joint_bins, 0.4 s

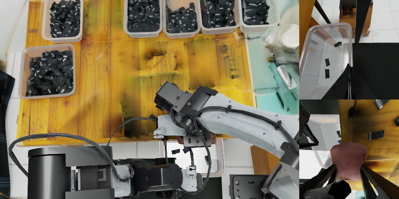R joints 53 94 50 -49 1 -40, 150 -70 22, -1 -5 -100, 100 6 -1, 54. L joints -84 105 17 37 -3 6, 38 -44 -47, 11 -63 -77, -99 -4 -10, 2. Camera -1 2 849, 28 6 -96, 2 -100 -6

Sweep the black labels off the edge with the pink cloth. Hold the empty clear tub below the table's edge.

114 160 171 118 128 114 79 129 120 110 138 129 129 0
